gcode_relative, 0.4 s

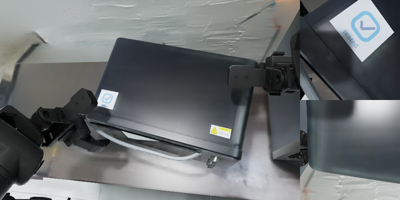R 474 22 231, 49 8 -87, 87 -2 49, 0. L 305 481 190, 21 -29 -93, -81 -59 1, 88. Camera 153 196 883, 33 19 -92, 8 -98 -18

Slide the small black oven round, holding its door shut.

T1 G91 G1 X11.2 Y-18.8 Z2.5 A-2.0 B-0.7 C-0.3 S0.0
T2 G91 G1 X-5.1 Y-2.8 Z-1.7 A0.2 B-0.2 C1.1 S82.1
